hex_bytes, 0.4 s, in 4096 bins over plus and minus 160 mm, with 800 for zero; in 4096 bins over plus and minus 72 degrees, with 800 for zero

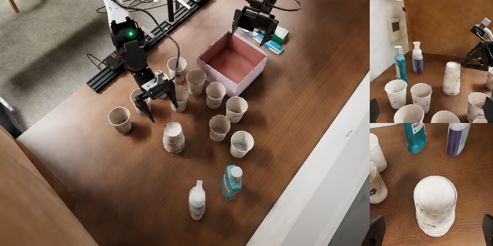R -63 714 405, 48 58 -66, -81 -1 -59, 81. L 192 620 616, -45 1 -89, -89 -1 45, 91. Camera 871, 0 89 46, 100 0 0

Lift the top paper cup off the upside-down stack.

7D77F294A8057F98012797FC8008008008008000A1
